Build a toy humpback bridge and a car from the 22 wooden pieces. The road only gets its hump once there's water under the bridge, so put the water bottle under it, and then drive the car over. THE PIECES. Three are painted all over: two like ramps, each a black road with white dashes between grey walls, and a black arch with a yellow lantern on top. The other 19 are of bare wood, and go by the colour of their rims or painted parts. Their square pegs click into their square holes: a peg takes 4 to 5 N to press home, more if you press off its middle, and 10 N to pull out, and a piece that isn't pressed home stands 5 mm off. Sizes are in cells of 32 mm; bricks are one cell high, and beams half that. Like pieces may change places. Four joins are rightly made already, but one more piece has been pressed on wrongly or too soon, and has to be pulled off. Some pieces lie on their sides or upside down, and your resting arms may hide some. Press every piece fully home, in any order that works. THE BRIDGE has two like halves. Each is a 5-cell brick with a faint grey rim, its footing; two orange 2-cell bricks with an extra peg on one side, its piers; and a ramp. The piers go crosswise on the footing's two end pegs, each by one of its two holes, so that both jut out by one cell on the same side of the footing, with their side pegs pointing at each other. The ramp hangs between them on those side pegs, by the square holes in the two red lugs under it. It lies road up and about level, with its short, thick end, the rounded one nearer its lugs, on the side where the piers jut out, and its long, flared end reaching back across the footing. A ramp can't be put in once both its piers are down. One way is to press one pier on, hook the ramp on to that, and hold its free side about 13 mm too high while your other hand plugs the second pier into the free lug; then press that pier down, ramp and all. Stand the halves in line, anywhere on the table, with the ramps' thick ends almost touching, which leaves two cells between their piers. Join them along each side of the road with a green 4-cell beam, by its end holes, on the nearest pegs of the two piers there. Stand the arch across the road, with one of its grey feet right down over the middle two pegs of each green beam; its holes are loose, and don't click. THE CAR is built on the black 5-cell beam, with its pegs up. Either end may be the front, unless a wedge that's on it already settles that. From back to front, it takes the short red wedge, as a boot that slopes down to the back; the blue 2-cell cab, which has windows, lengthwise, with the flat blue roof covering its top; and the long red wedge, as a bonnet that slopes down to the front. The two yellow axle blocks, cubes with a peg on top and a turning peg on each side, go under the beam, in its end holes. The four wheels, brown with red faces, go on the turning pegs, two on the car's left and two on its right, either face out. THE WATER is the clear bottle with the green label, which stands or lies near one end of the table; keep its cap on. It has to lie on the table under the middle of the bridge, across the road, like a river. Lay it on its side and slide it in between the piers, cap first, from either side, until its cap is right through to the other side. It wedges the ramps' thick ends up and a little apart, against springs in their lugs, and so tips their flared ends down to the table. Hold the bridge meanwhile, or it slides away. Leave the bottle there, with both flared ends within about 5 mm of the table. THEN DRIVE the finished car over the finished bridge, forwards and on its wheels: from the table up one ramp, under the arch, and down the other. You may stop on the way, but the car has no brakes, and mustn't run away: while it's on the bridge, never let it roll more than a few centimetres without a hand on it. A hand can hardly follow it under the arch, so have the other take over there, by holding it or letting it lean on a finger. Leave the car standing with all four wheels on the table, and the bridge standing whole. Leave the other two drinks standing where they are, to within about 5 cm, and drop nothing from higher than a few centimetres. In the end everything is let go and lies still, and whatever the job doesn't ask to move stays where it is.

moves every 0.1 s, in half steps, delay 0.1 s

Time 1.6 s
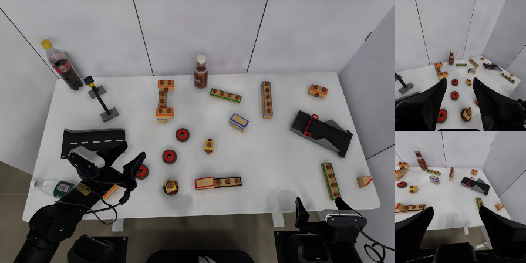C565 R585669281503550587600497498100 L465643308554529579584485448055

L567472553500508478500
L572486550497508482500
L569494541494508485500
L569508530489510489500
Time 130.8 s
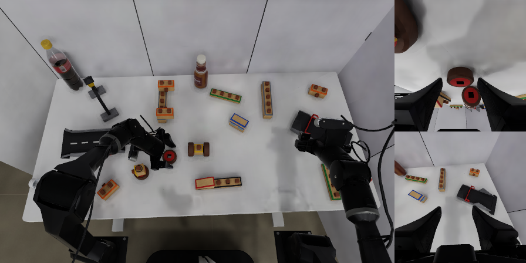C565 R591671329508569572599500489067 L480709325549587495510500599073

L501504497
L501504497
L499502498
L499502498
hold
L499502498498500501467
L499502498498500501467
L499502498500500500480
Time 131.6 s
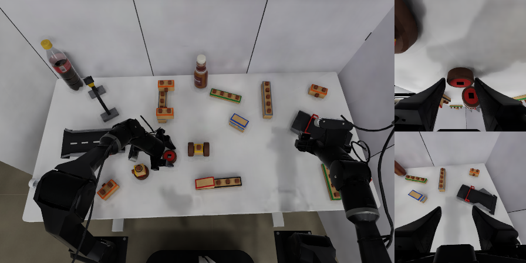C565 R591671329508569572599500489067 L480709325549587494510501599055

L500502500501500502489
L500502500500500500490
L499500498500500500490
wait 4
L497478499
L495454498499498498490
L476428495499490498490
L458410491499484498490
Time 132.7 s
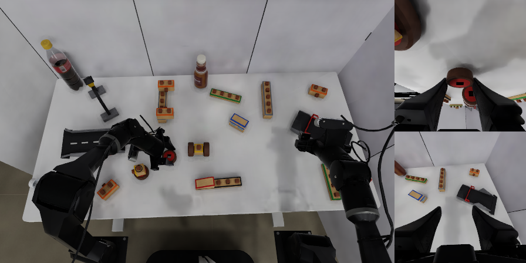C565 R591671329508569572599500489067 L480707324549587495509501600051

L439404484500478500490
L430402477500474500490
L428422467500472500490
L432446461498474501490
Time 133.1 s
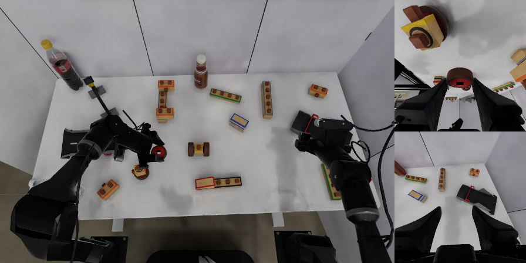C565 R591671329508569572599500489067 L472691322551586503497499600051

L444466462496478502490
L454482467496480502490
L462492470496484502490
L467498472496486502490
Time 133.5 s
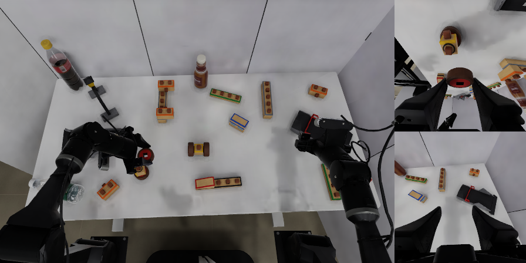C565 R591671329508569572599500489067 L463686317550586509484499599051

L471498477499488503490
L478496483499490503490
L481496486499492503490
L482498488498492501490
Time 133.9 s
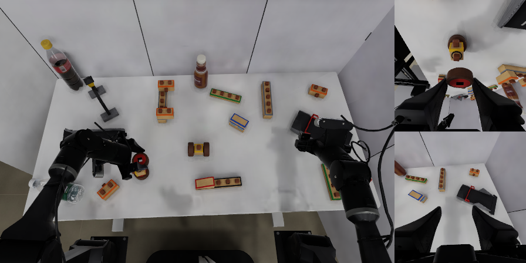C565 R591671329508569572599500489067 L460686314550586511478500598051

L480498489498492501490
L481500486498492501490
L484498487500492500490
L490496491
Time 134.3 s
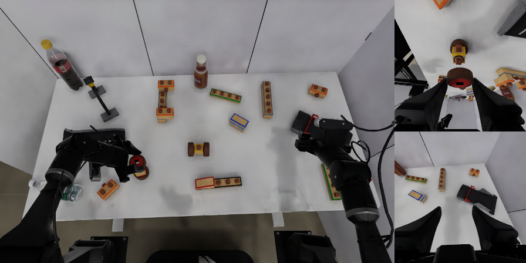C565 R591671329508569572599500489067 L457687312549586513475500597051

L492496497
L496494500
L496494500
L496494500
L496494500
L496496500
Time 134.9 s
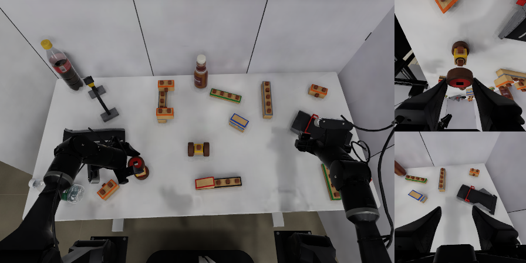C565 R591671329508569572599500489067 L457687312549586513473500596051

L497496499
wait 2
L501506497499502503490
L503512497499506503490
L504512498499506503490
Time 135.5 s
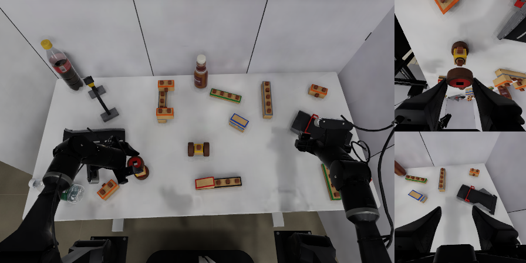C565 R591671329508569572599500489067 L456686311549586514473500596051

L502516499
L502520499
L500524500
L501524502
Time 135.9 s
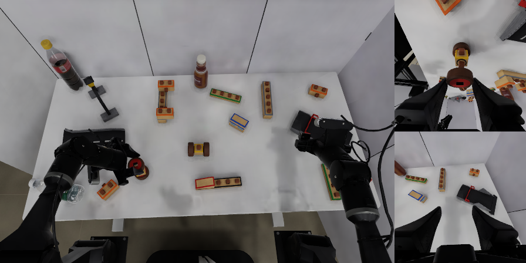C565 R591671329508569572599500489067 L457688311548587513474501596051

L502518504
L502512504
L503508503
L503506503
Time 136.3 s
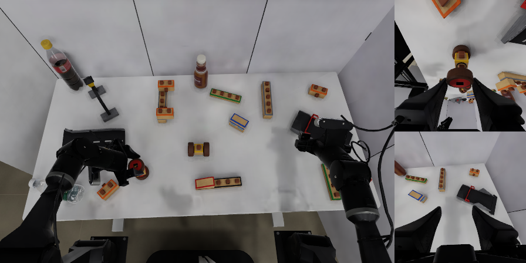C565 R591671329508569572599500489067 L456690311548587512474501597051

L503506503
L503506503
L503506503
L503506503
L503504503
hold
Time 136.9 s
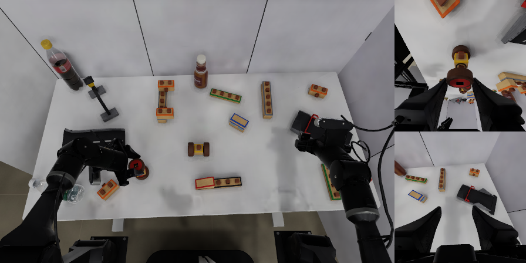C565 R591671329508569572599500489067 L456691311548587512475501597051

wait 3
L501500502
L502502504
L502506504
L501508502
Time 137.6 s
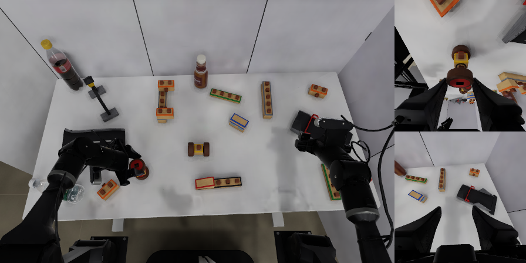C565 R591671329508569572599500489067 L457691311548587512475501597051

L501508502
L500508500
L500506500
L499506498
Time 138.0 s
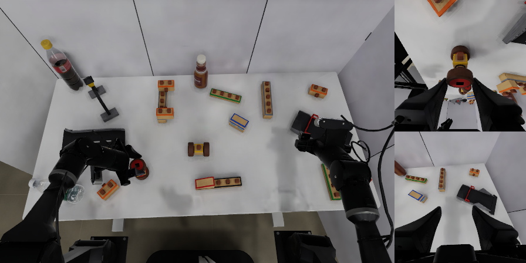C565 R591671329508569572599500489067 L457692312548587512475500597051

L500506500
L500506500
L500508500
L499510498
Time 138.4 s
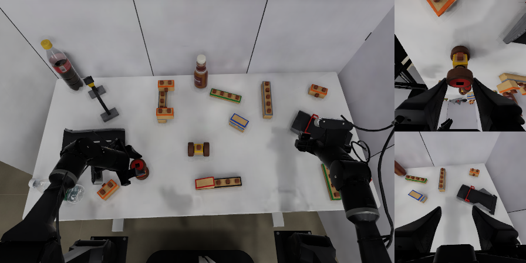C565 R591671329508569572599500489067 L457693312548587512475500597051

L497512499
L497514499
L497514497
L497514497
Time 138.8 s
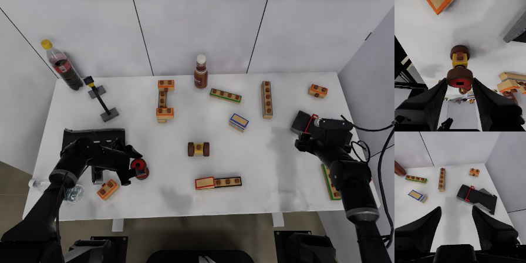C565 R591671329508569572599500489067 L457693312549586512476500597051

L497514497
L495514498
L495514498
L497514497
L497514497
L495514498
L497514497
L497514497
L496514495
L496514495
L496514495
L496506495
L496500495
L496492495
L496488495
L497482497
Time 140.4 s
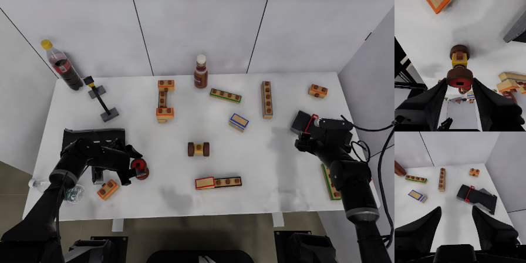C565 R591671329508569572599500489067 L457693312549586513475500597051

L495474498
L497470497
L497466499
L497472499
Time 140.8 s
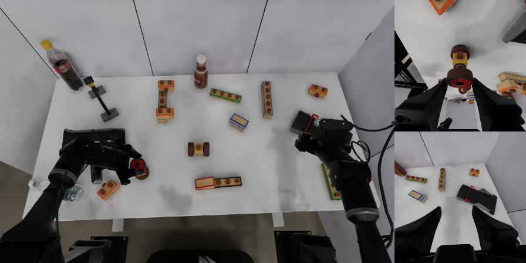C565 R591671329508569572599500489067 L457691312548587512474501597051

L497478499
L497486499
L497490499
L497492499
L497496499
L497496499
L497494499
L497494499
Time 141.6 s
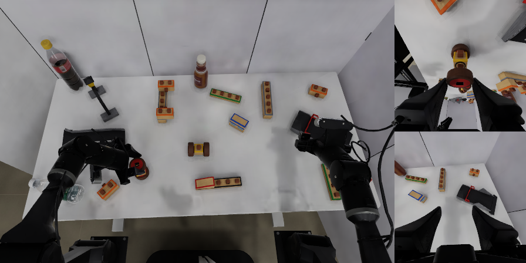C565 R591671329508569572599500489067 L457690312548587511475502597051

L497492499
L497492499
L497492499
L497492499
L498494501
L498494501
L498494501
L498494501
L498494501
L498494501
L498496501
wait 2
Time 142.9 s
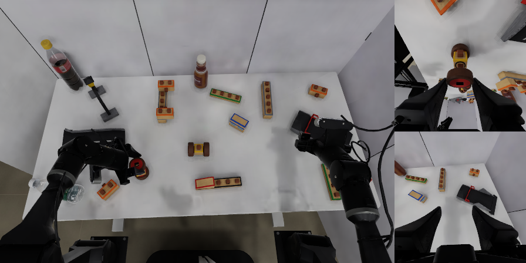C565 R591671329508569572599500489067 L457690312548587512475501597051

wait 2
L497500499
L497504499
L498506501
L500512500
L499516498
L499516498
L500514500
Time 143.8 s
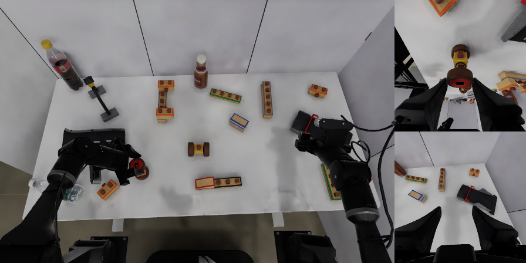C565 R591671329508569572599500489067 L457691311548587512476500597051

L500512500
L500514500
L500514500
L501512502
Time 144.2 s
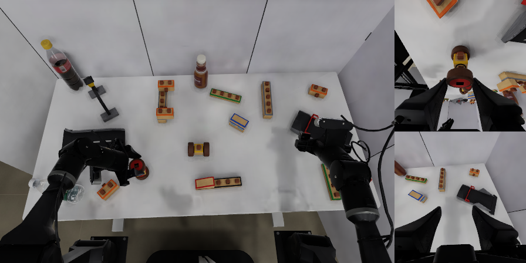C565 R591671329508569572599500489067 L457691311547587512476499597051

L502512499
L502512499495496498490
L504512498495496498490
L506510500495496498490
